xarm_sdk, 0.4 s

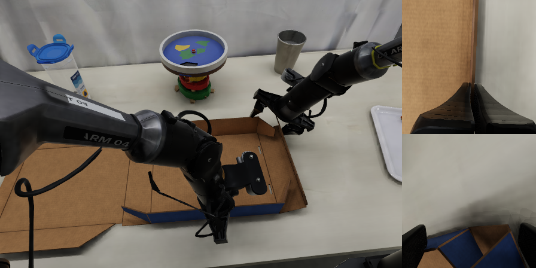R 379 -171 43, 28 33 -90, -40 -82 -42, 87. L 150 -18 58, 1 -24 -97, -100 1 -2, 2. Camera -49 37 548, 63 -4 -78, -9 -100 -2
right.set_servo_cartesian([379.0, -171.5, 43.5, -155.1, -5.9, -28.5])
right.set_gripper_position(742)
left.set_servo_cartesian([149.8, -18.0, 58.1, -179.1, -14.1, -90.8])
left.set_gripper_position(21)

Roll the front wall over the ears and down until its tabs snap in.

right.set_servo_cartesian([375.3, -159.8, 42.6, -157.4, -5.2, -26.8])
right.set_gripper_position(639)
left.set_servo_cartesian([148.7, -15.1, 52.3, -178.8, -13.3, -92.0])
left.set_gripper_position(0)
